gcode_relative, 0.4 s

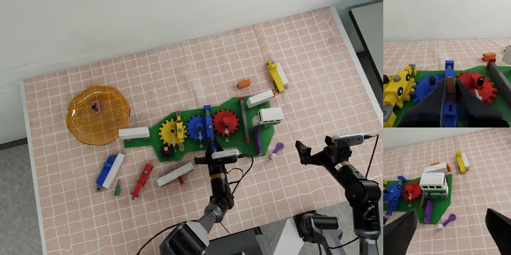R 253 -318 258, 73 2 -69, -9 -99 -13, 92. L 374 -41 107, 95 -16 -25, -16 -99 2, 12. Camera 167 97 1180, 25 -7 -97, -27 -96 0

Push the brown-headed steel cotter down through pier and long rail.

T1 G91 G1 X0.0 Y0.0 Z0.0 A0.0 B0.0 C0.0 S91.2
T2 G91 G1 X0.3 Y0.0 Z-3.3 A0.0 B0.0 C0.0 S0.0
